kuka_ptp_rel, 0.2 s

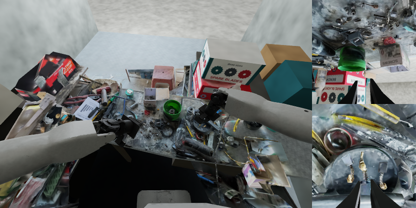R joints -55 -53 83 94 12 -3 70, 517 -220 74, -10 13 -99, 80 60 0, 12. L joints 53 69 -88 -125 -100 -28 24, 453 150 171, 48 -41 -78, 62 78 -2, 16. Torso joints -39. Base. Head 0 55. Camera 162 58 767, 57 0 -82, -1 -100 -1

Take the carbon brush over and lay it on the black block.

R: PTP_REL {A1 0.27, A2 0.28, A3 0.17, A4 -1.26, A5 0.24, A6 0.75, A7 -0.57}
R: GRIP(10.1)
L: PTP_REL {A1 0.00, A2 0.34, A3 0.00, A4 -0.24, A5 0.00, A6 0.01, A7 0.00}
L: GRIP(14.8)
